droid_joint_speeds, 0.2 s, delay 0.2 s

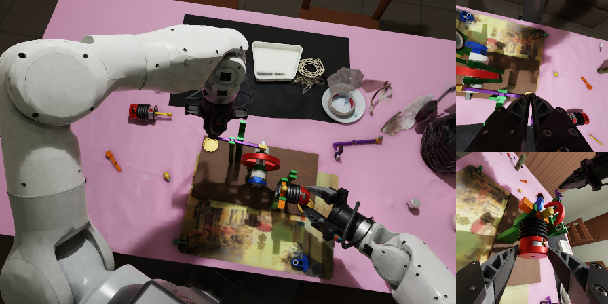R joints 18 -30 -57 -102 13 -35 2, 395 -106 145, 18 84 -51, 68 27 69, 49. L joints -41 -67 63 -86 -43 -33 -69, 393 189 216, -29 0 -96, -50 86 15, 0. Camera 152 -5 960, 28 17 -95, 53 -85 0

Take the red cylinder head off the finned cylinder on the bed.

[0.01, 0.03, -0.01, 0.07, 0.00, -0.09, 0.03, 0.91, 0.00, 0.00, 0.00, 0.00, 0.00, 0.00, 0.00, 1.00]
